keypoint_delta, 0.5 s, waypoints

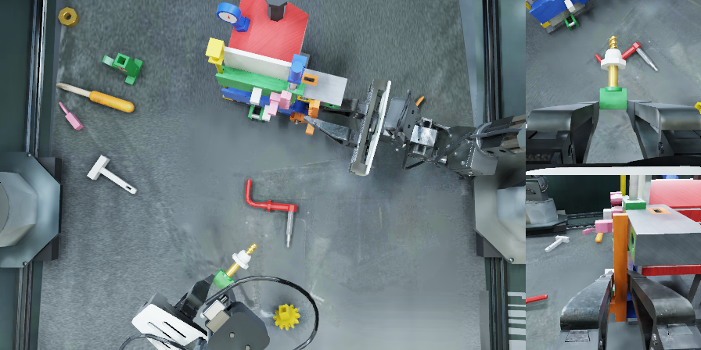R 72 607 146, -97 2 25, 25 -1 97, 11. L -67 530 -113, 22 82 53, 73 23 -65, 25. Camera 719, -1 100 8, 100 1 0

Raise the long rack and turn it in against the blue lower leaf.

R499501500501503505499503497 L641514662471500511499521463
